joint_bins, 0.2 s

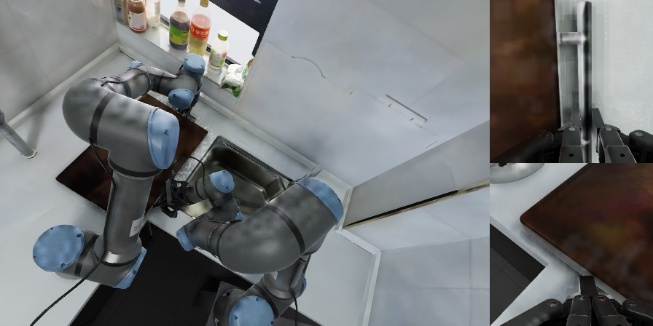R joints -34 -115 -138 5 129 -57, 237 128 216, -34 60 -72, 87 49 0, 0. L joints -85 -124 -91 -55 90 -76, 669 203 217, 0 1 -100, 98 -18 0, 13. Camera 4 0 1210, 48 -11 -87, 31 -91 28

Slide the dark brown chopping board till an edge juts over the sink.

127 130 127 126 126 128 0 131 128 128 129 129 127 1
